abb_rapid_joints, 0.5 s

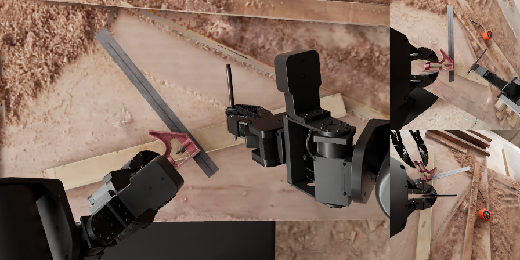R joints -26 -49 58 -108 -94 36 -37, 359 -95 95, 31 36 -88, 27 -92 -28, 7. L joints -17 42 -64 -121 51 55 28, 266 28 72, 34 -37 -87, -77 -63 -3, 34. Camera 297 4 860, 5 -4 -100, 1 -100 4
T_ROB_R: MoveAbsJ [-25.9,-49.1,58.3,-108.1,-93.9,36.0,-36.5], vmax, fine, tool0;
T_ROB_R: g_MoveTo 7.3;
T_ROB_L: MoveAbsJ [-17.1,41.7,-63.7,-120.7,50.9,54.6,27.9], vmax, fine, tool0;
T_ROB_L: g_MoveTo 33.8;

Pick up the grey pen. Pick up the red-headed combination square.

T_ROB_R: MoveAbsJ [-30.0,-54.1,56.1,-101.0,-96.6,45.3,-26.8], vmax, fine, tool0;
T_ROB_R: g_MoveTo 0.0;
T_ROB_L: MoveAbsJ [-10.0,26.6,-59.2,-115.8,52.4,58.8,42.0], vmax, fine, tool0;
T_ROB_L: g_MoveTo 0.0;
